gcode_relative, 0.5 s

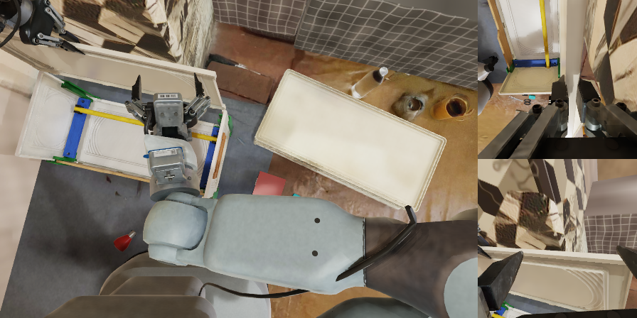R 509 -55 646, 93 16 -33, 11 -98 -18, 101. L 603 167 564, -6 -26 -96, 97 -22 0, 9. Camera 303 -199 1137, 9 2 -100, 0 -100 -2

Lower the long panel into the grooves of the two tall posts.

T1 G91 G1 X-3.9 Y6.5 Z-22.9 A15.8 B8.5 C-5.6 S101.4
T2 G91 G1 X0.1 Y0.6 Z0.1 A0.2 B0.0 C0.0 S0.0
